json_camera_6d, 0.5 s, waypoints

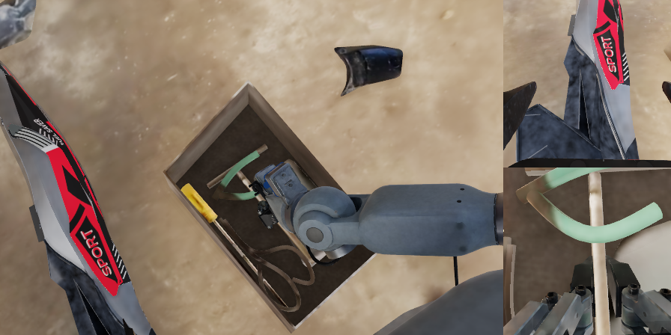R 24 68 1236, -29 -3 96, 79 -57 22, 12. L -245 256 963, -35 -53 78, 90 -40 13, 101. Camera 1219, 0 -31 -95
{"right": {"position": [0.024, 0.068, 1.236], "rotation": [-0.540, -0.820, -0.191, 0.789, -0.572, 0.224], "gripper": 0.012}, "left": {"position": [-0.245, 0.256, 0.963], "rotation": [-0.244, -0.748, -0.617, 0.905, -0.405, 0.132], "gripper": 0.101}}

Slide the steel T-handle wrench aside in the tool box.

{"right": {"position": [0.013, 0.078, 1.235], "rotation": [-0.523, -0.831, -0.190, 0.799, -0.556, 0.229], "gripper": 0.000}, "left": {"position": [-0.245, 0.256, 0.963], "rotation": [-0.244, -0.748, -0.617, 0.905, -0.405, 0.132], "gripper": 0.101}}
